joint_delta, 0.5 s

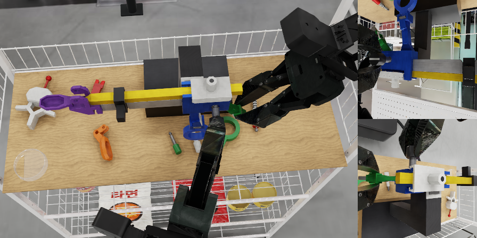R joints -89 -36 119 -68 -61 1 52, 546 -92 143, -2 66 -75, 100 2 -1, 18. L joints -17 25 -73 -111 113 -52 2, 498 -42 191, 93 -36 -2, 3 2 100, 21. Camera 239 38 774, 43 -3 -90, -8 -100 0

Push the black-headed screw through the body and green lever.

R500500500500500500499482 L498500502502503504499479
